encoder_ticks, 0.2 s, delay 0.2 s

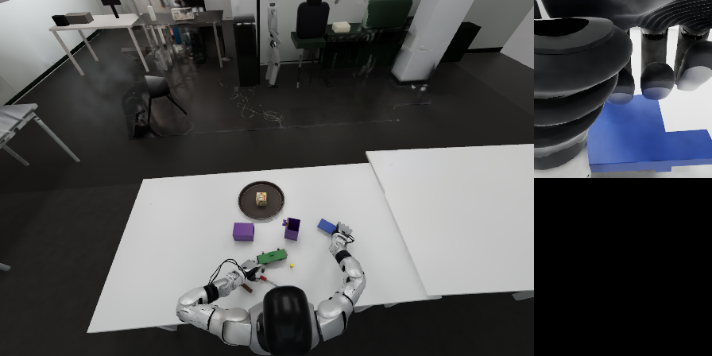R joints -50 -56 73 33 28 41 -14, 402 -318 31, 25 12 -96, -76 64 -12, 51, tips -10 -71 134, -11 -135 132, 4 -79 86, 19 -84 84, 33 -87 74. L joints -35 71 -80 -29 2 15 6, 215 74 31, -23 -41 -88, 87 -49 0, 25, tips -12 77 134, -13 115 134, -1 79 85, 14 83 83, 28 83 77. Camera -73 42 1062, 64 -2 -77, -6 -100 -2
1480,1409,2879,2427,2364,2510,1893,51,-10,-71,134,-11,-135,132,4,-79,86,19,-84,84,33,-87,74,1646,2856,1142,1721,2067,2222,2113,25,-12,77,134,-13,115,134,-1,79,85,14,83,83,28,83,77

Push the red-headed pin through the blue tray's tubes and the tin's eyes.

1479,1405,2875,2420,2368,2509,1889,5,-10,-71,134,-11,-135,132,4,-79,86,19,-84,84,33,-87,74,1646,2856,1142,1721,2067,2222,2113,24,-12,78,134,-13,115,134,-1,79,85,14,83,83,28,83,77
